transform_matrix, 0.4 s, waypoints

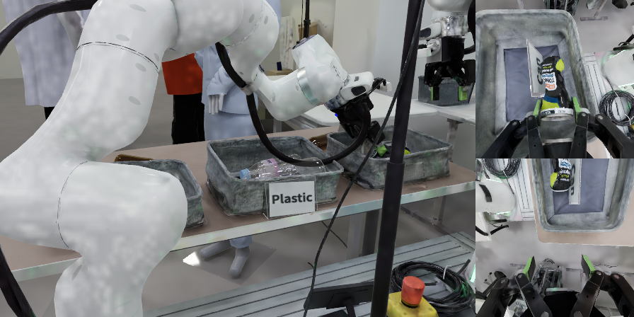R 337 -543 191, -19 0 -98, 98 0 -19, 84. L 334 -310 82, -16 -57 -80, -99 7 14, 56. Camera -504 401 438, 88 -34 -34, -36 -93 0
right matrix: 0.005 0.982 -0.187 0.337 1.000 -0.005 0.002 -0.543 0.001 -0.187 -0.982 0.191; gripper: 0.084
left matrix: 0.030 -0.987 -0.156 0.334 -0.816 0.066 -0.575 -0.310 0.577 0.145 -0.803 0.082; gripper: 0.056

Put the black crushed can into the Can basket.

right matrix: 0.006 0.982 -0.188 0.337 1.000 -0.006 0.001 -0.544 0.000 -0.188 -0.982 0.191
left matrix: 0.029 -0.987 -0.159 0.333 -0.813 0.070 -0.577 -0.312 0.581 0.146 -0.801 0.074; gripper: 0.016
